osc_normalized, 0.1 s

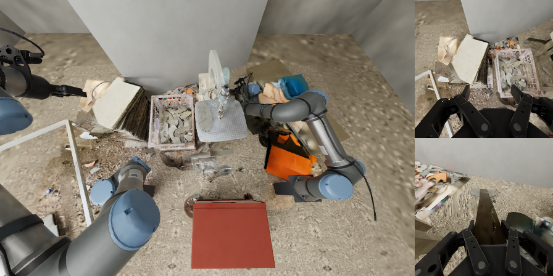R 874 -197 218, 62 33 -71, 55 -83 9, 61. L 374 614 733, 51 3 -86, 1 -100 -2, 87. Camera -4 80 1154, 39 -2 -92, -2 -100 1

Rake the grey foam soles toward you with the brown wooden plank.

[-0.069, -0.020, 0.011, -0.014, 0.008, -0.007, 0.51, 0.000, 0.000, 0.000, 0.000, 0.000, 0.000, -1.00]
